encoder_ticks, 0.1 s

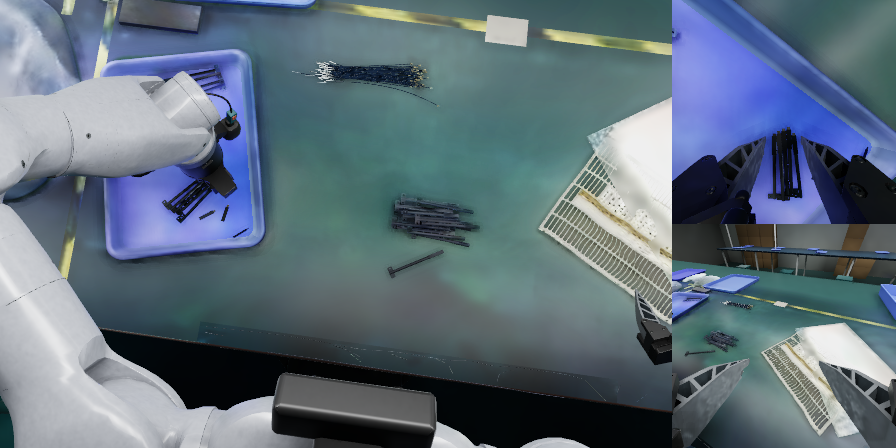R joints 6 51 -33 -120 51 5 33, 254 -402 184, 78 29 -55, 35 -94 1, 81. L joints -14 -49 61 -95 -102 38 0, 368 259 17, 0 0 -100, -66 -75 0, 41. Camera 91 16 1081, 21 3 -98, 13 -99 0
2114,2623,1677,678,2632,2111,2425,81,1889,1495,2746,973,892,2480,2051,41

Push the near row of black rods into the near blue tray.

2114,2623,1677,678,2632,2111,2425,81,1875,1503,2746,961,889,2489,2051,42
